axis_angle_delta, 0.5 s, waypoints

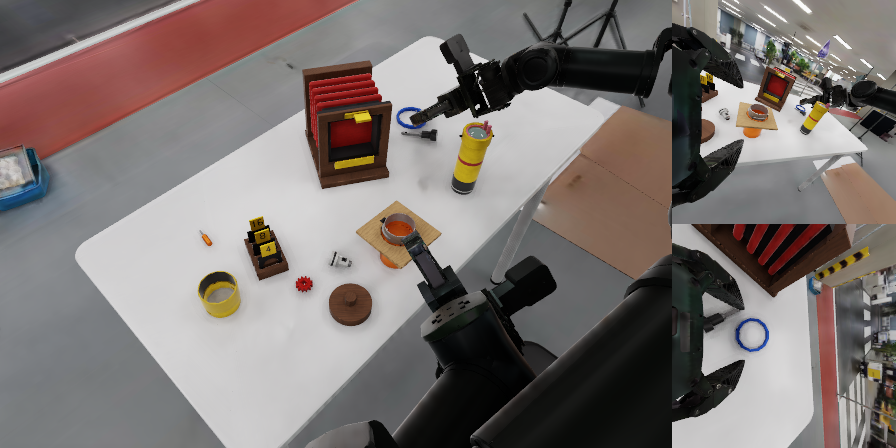R 620 -302 34, 70 -7 -71, -9 -100 0, 92. L 306 107 140, 72 -54 -44, -60 -16 -78, 93. Camera 73 535 789, 45 -44 -77, -70 -71 0

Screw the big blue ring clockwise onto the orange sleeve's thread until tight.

right position: 0.1 -0.2 0.1; rotation: -0.31 -0.31 -0.90 0.3; gripper: 9.2
left position: -2.5 1.9 -4.6; rotation: -0.87 0.28 0.40 33.0; gripper: 8.7
